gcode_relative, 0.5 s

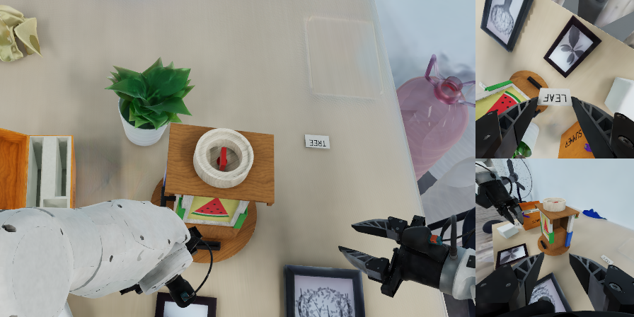R 337 -218 233, 50 71 -50, 82 -57 0, 45. L 330 95 165, 19 -16 -97, -51 83 -24, 55. Camera 11 193 1170, 45 -21 -87, -9 -98 19

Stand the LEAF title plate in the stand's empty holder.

T1 G91 G1 X0.0 Y0.0 Z0.0 A0.0 B0.0 C0.0 S46.3
T2 G91 G1 X74.5 Y-64.8 Z-72.0 A21.9 B-14.6 C-31.6 S14.2
